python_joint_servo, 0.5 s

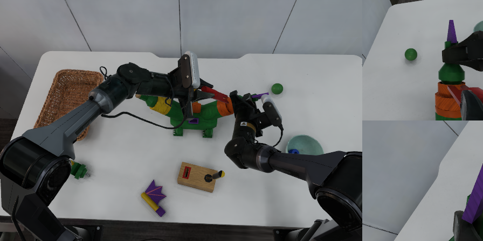R joints 43 101 -43 78 -57 8, 392 -190 194, 89 -26 -36, -45 -56 -70, 21. L joints -28 107 -83 -70 46 105, 366 -57 287, 18 -86 -47, -98 -10 -19, 18. Camera -3 -1 855, 44 3 -90, 1 -100 -3
right.servo_j([0.756, 1.756, -0.755, 1.368, -1.001, 0.142])
right.gripper.move(0.021)
left.servo_j([-0.481, 1.875, -1.448, -1.214, 0.810, 1.834])
left.gripper.move(0.018)

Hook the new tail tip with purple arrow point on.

right.servo_j([0.767, 1.774, -0.765, 1.369, -0.997, 0.149])
right.gripper.move(0.000)
left.gripper.move(0.000)
